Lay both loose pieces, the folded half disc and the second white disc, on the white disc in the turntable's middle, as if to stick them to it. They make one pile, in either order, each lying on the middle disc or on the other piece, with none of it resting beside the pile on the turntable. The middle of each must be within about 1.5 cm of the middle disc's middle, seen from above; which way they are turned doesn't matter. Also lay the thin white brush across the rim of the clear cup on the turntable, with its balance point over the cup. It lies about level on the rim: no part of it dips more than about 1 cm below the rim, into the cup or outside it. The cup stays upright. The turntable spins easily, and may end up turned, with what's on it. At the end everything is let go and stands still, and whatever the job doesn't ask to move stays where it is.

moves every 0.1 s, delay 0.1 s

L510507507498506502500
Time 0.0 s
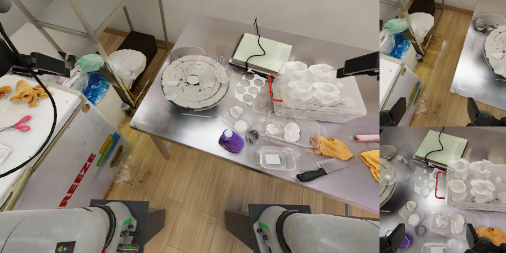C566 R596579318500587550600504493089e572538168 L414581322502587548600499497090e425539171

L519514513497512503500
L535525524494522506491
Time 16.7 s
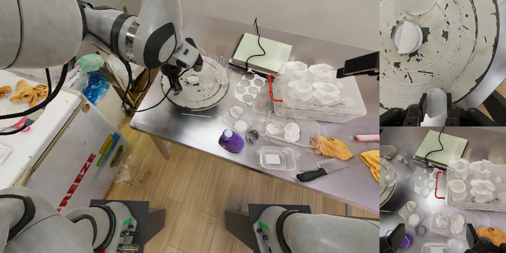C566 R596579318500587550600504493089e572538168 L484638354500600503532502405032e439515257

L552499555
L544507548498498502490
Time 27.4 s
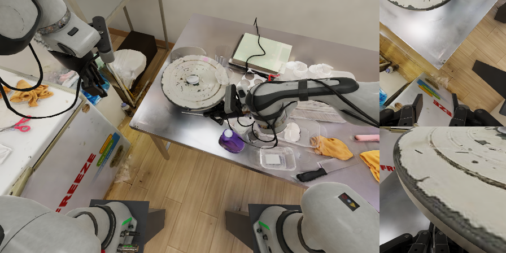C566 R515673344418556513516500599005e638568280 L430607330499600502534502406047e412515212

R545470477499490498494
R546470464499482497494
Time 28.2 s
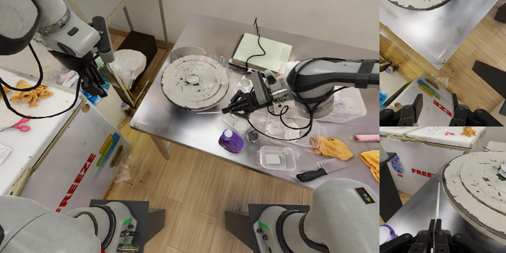C566 R533651335415552494493500600005e643552257 L430607330499600502534502406047e412515212

R515443503499496493495
R514447514499497494495
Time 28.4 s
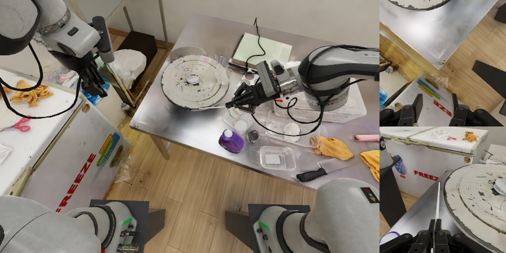C566 R535638336415553493490498599005e643547250 L430607330499600502534502406047e412515212

R514461535498497494495
R513471552497497494495
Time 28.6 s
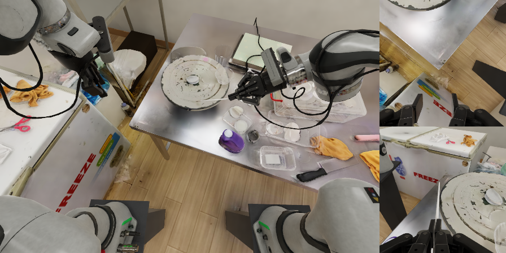C566 R536629339416553493490497599005e642545248 L430607330499600502534502406047e412515212

R510486565497497495495
R507498572497497495495e480511562
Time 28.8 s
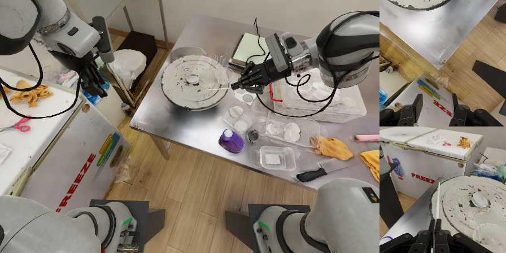C566 R538624348416553493490497599005e641545251 L430607330499600502534502406047e412515212

R505510566497497495495
R505516557497496495495
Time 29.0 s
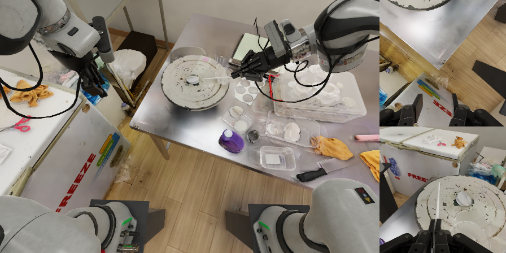C566 R538623360416554493490498600005e638546260 L430607330499600502534502406047e412515212

R506520537497496496495
R507522522498497498495
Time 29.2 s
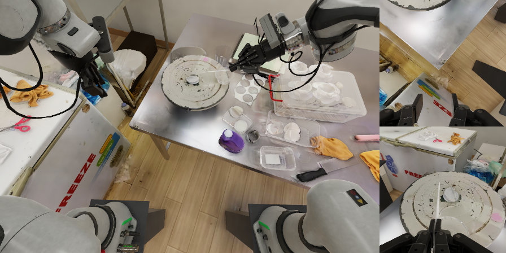C566 R538626369417556493490498599005e635548268 L430607330499600502534502406047e412515212

R507516508498497499495
R507509500498497500495
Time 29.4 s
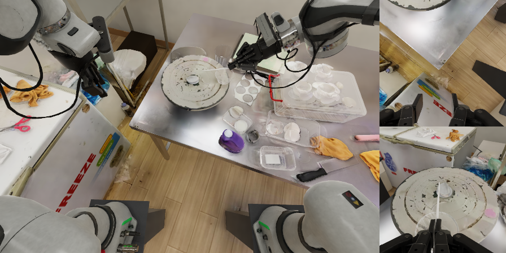C566 R538629373418557492490499599005e633550272 L430607330499600502534502406047e412515212

R506502497499497499495
R506499497499497499495
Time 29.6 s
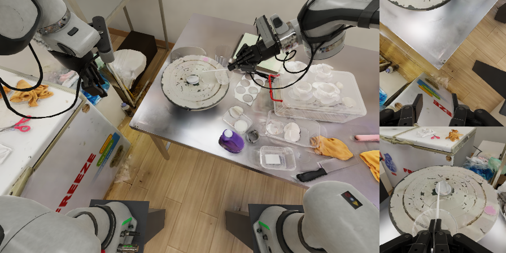C566 R538630374417556492490500599005e633552274 L430607330499600502534502406047e412515212

R506499496500497498495
R505499496500497498495
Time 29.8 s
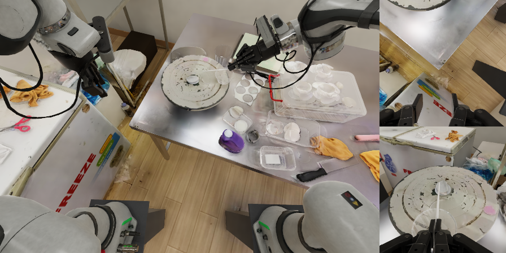C566 R539630374417555492490500599005e634552274 L430607330499600502534502406047e412515212

R504498497
R502498497
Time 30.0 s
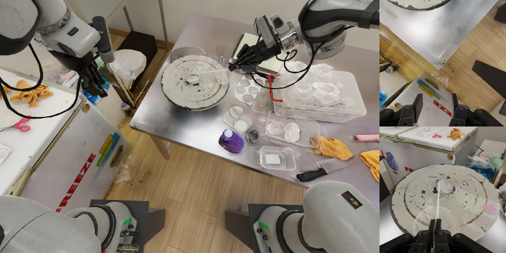C566 R540631373418557490488500599005e634552274 L431607330499600502534502406047e412515212

R500497498
R500498499
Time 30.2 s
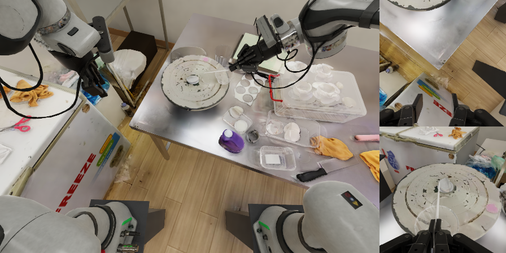C566 R540631373419557490487500599005e634552274 L431607330499600502534502406047e412515212

R500498499
R501499499
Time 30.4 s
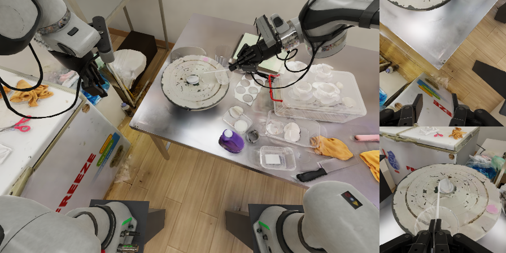C566 R540631373419557489487500599005e634553274 L431607330499600502534502406047e412515212

hold
hold
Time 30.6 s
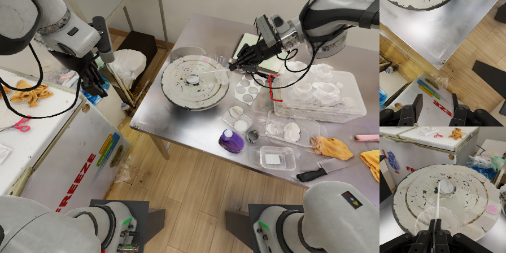C566 R540630373418557489487500599005e634553274 L431607330499600502534502406047e412515212

hold
hold
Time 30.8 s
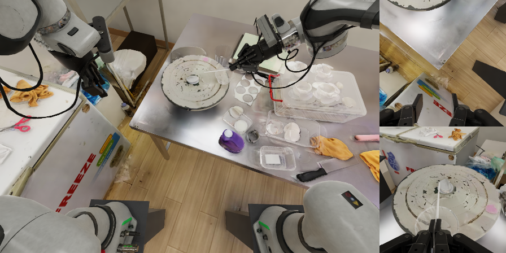C566 R540630373418557490487500599005e635553273 L431607330499600502534502406047e412515212

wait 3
R500504498
R500508498
R500510498
R500511499
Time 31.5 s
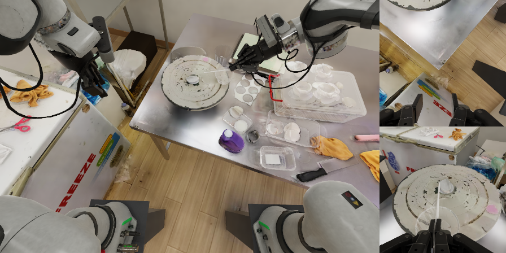C566 R540630373418557489487500599005e635553273 L431607330499600502534502406047e412515212

R501511500
R501511501
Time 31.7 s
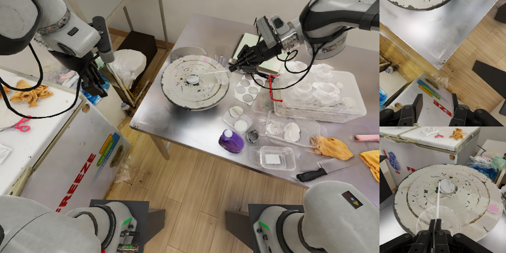C566 R540631372418556489487500599005e635554273 L431607330499600502534502406047e412515212

R501510501
R500509502
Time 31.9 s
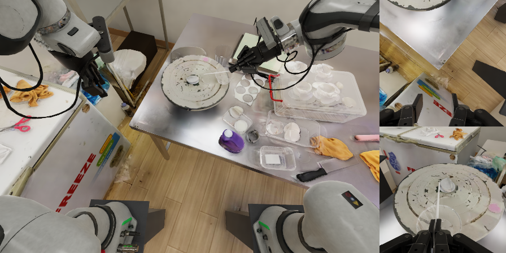C566 R540632372418556489487501599005e635554274 L431607330499600502534502406047e412515212

R500508502
R500508502
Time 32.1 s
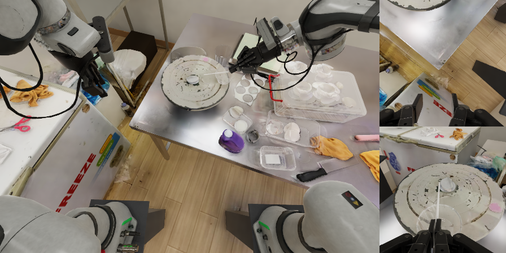C566 R540632372418556489487501599005e635555274 L431607330499600502534502406047e412515212

R500508502501501499523
R500507503501501499523
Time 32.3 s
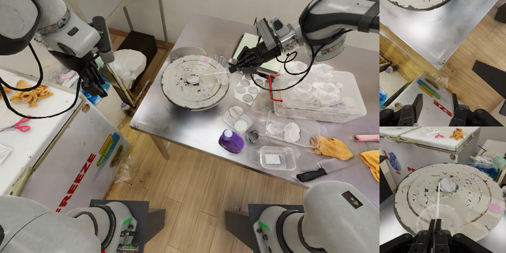C566 R540632372418556488487501599005e635555274 L431607330499600502534502406047e412515212

R500506503501500499523
R500504502501500499513
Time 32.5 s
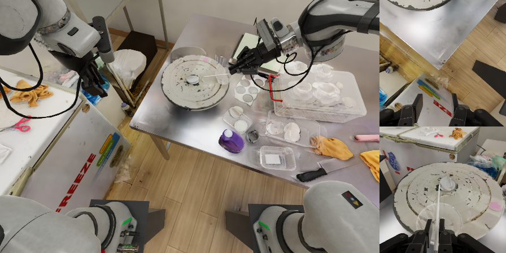C566 R540633372418556489487501599021e635555274 L431607330499600502534502406047e412515212

R499503502
R499501502
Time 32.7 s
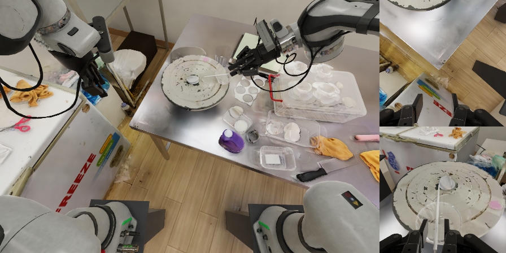C566 R540634372418556489488501599028e635555274 L431607330499600502534502406047e412515212

hold
hold
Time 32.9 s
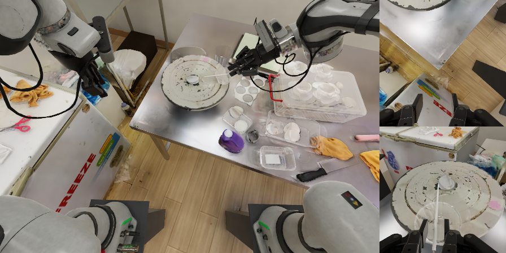C566 R540634372418557489488500599028e635555274 L431607330499600502534502406047e412515212

hold
R502500500
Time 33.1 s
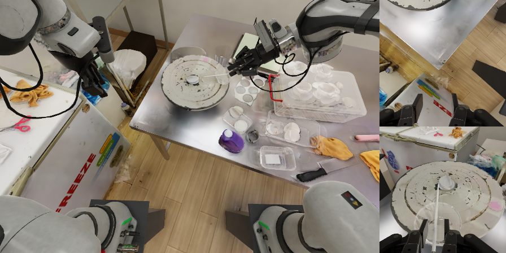C566 R540634372418557489487500599028e635555274 L431607330499600502534502406047e412515212

R502500500
R502492500
R502485500
R502472500
R502460499
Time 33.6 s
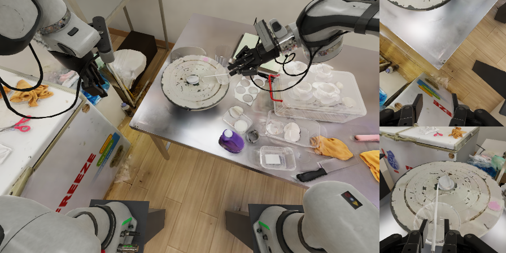C566 R540633373418557490487499599028e635555274 L431607330499600502534502406047e412515212

R502452497498500500513
R503449495497500500513
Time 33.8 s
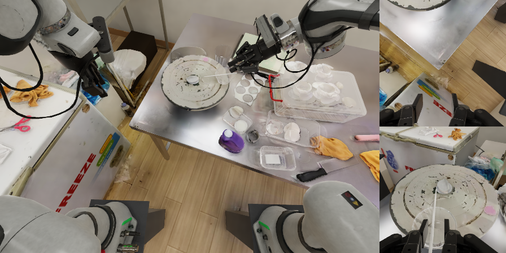C566 R539629374418557490487498599028e635553274 L431607330499600502534502406047e412515212

R503455494497501500522
R503462494497501500510e500487487
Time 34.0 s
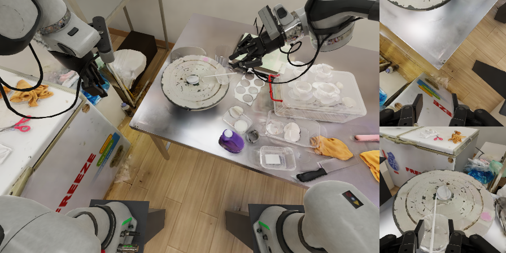C566 R539622374419557490486497599040e634551272 L431607330499600502534502406047e412515212

R502474493496501500509e501492490
R502483493496501501500
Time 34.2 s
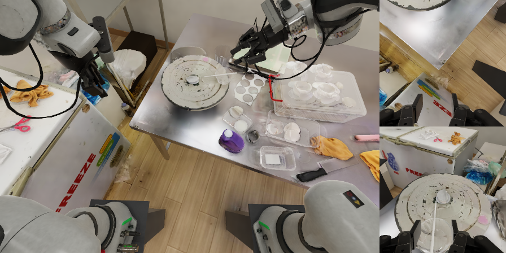C566 R540618374419558491487497599049e633549271 L431607330499600502534502406047e412515212

R502490494496501501500
R502493494497501501500
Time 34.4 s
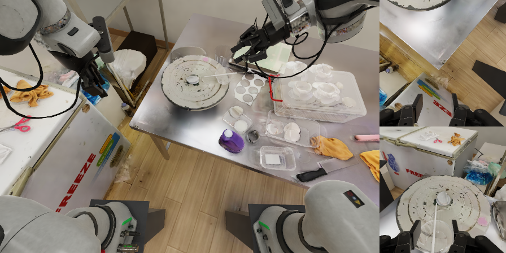C566 R540616374419558491487498599050e633548270 L431607330499600502534502406047e412515212

R502493494497500501500
R502493494497500501500
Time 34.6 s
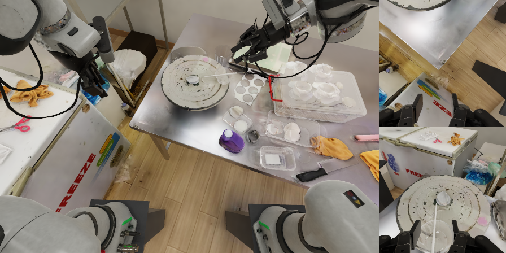C566 R540616374419558491487498599050e633548270 L431607330499600502534502406047e412515212

R501493495
R501494497
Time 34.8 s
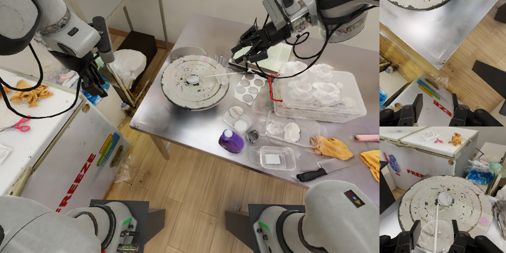C566 R540616373419558490487499599050e634548270 L431607330499600502534502406047e412515212

R500495498
R499498499
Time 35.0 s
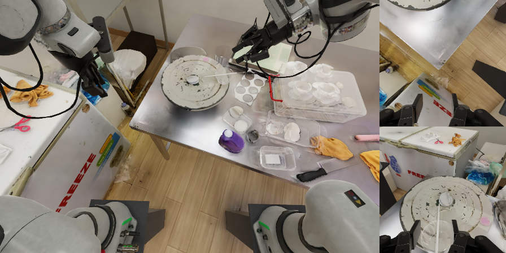C566 R540615373419558489487500599050e634548269 L431607330499600502534502406047e412515212

R498499500
R498500500
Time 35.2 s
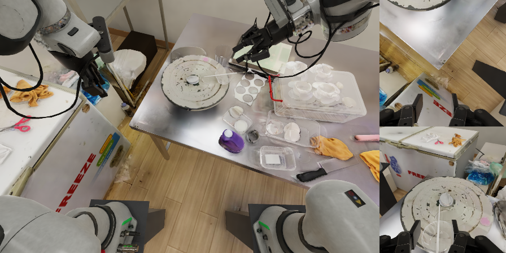C566 R541614373419557489487500599050e634548269 L431607330499600502534502406047e412515212

hold
hold
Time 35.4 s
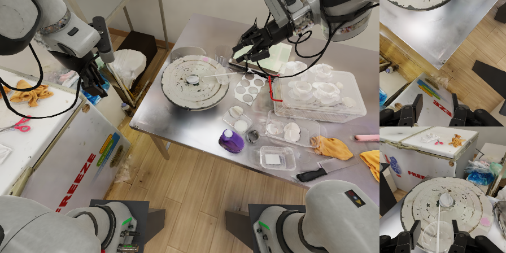C566 R540614373419557489487500599050e634548269 L431607330499600502534502406047e412515212

hold
hold
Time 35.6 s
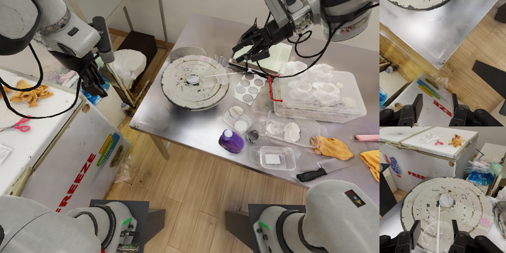C566 R540614373419557489487500599050e634548269 L431607330499600502534502406047e412515212

hold
hold
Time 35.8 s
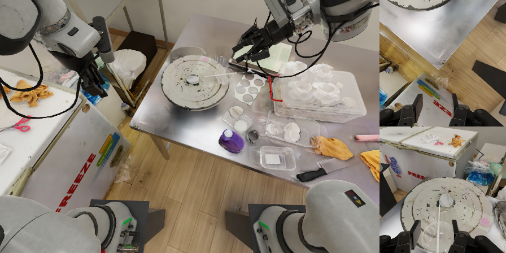C566 R540614373418557489487500599050e634548269 L431607330499600502534502406047e412515212

hold
hold
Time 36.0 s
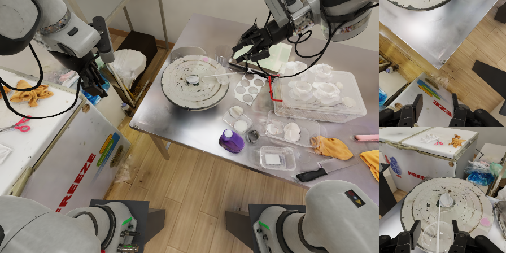C566 R540614373418557489487500599050e634548269 L431607330499600502534502406047e412515212

hold
hold
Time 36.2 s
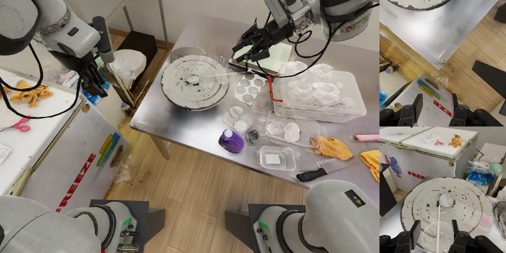C566 R540614373418557489487500599050e634548269 L431607330499600502534502406047e412515212

hold
hold
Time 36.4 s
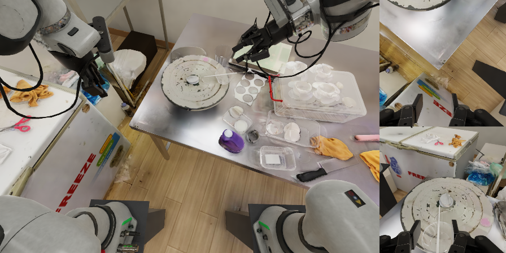C566 R540614372419557489487500599050e634548269 L431607330499600502534502406047e412515212

hold
hold
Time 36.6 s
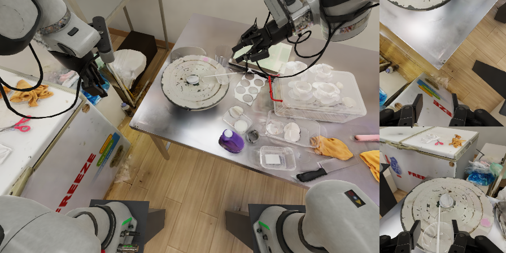C566 R540614372419557489487500599050e634548269 L431607330499600502534502406047e412515212

done
